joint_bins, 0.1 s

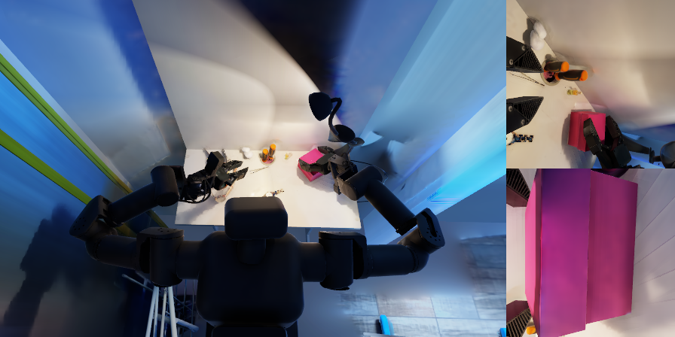R joints -24 -71 31 -116 113 -32 -1, 525 -236 66, 67 49 -55, -59 81 -1, 103. L joints -32 67 -33 -146 86 42 24, 398 44 165, 58 -64 -50, -74 -67 0, 29. Camera -144 -11 1173, 47 1 -88, 2 -100 0

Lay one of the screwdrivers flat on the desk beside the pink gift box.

125 127 127 127 125 124 128 255 128 128 128 128 128 128 128 72
